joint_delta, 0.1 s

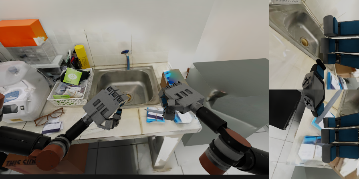R joints 129 -88 19 107 -26 -68 -124, 477 -147 93, -8 -2 -100, -99 15 7, 0, tips -99 -72 132, -85 -90 120, -50 -86 89, -25 -101 83. L joints -146 -82 19 91 81 -60 73, 515 73 79, 59 -11 -80, 75 -28 60, 0, tips -99 74 130, -84 91 117, -48 87 88, -24 101 77. Torso joints 468. Base. Head 0 46. Camera 129 0 605, 70 0 -72, 0 -100 0

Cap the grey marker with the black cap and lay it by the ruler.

R504497494495499497507500t499500500i500500500r500500500 Lt500500500i500500500m500500500 B500500500
